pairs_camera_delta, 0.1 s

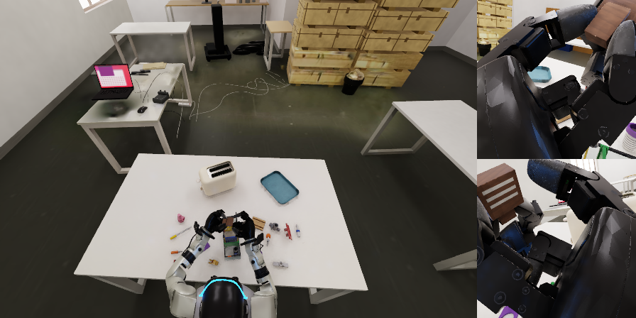R -15 284 869, -75 -44 -49, 16 -84 51, 46, tips 3 56 133, 1 112 128, -40 44 61. L -64 290 892, 70 -18 -69, -23 86 -46, 19, tips -2 -74 129, -2 -98 132, -41 -42 56. Camera 1088, 0 -67 -74

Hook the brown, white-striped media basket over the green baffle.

R: position x=+30 y=+21 z=+18 rotation rx=+2.7 ry=+2.9 rz=-13.7 grip=+24 thumb thumb_x=-1 thumb_y=-3 thumb_z=+0 index index_x=-1 index_y=+3 index_z=+0 | L: position x=+2 y=+13 z=+8 rotation rx=+13.8 ry=-9.4 rz=+9.8 grip=-19 index index_x=+0 index_y=+0 index_z=+0
